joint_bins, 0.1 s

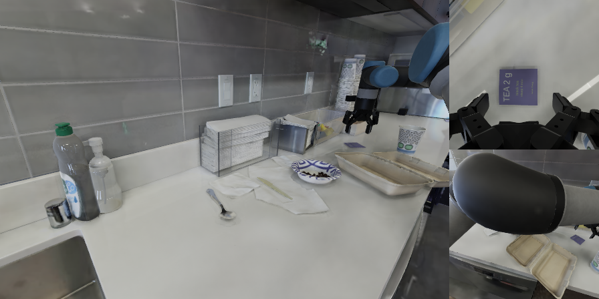R joints -234 -38 47 -99 -90 -16, 592 -590 65, 1 0 -100, -61 -79 -1, 85. Camera 228 491 341, 73 -59 -35, -63 -78 0

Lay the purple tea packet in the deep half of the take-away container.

128 128 128 128 128 128 255
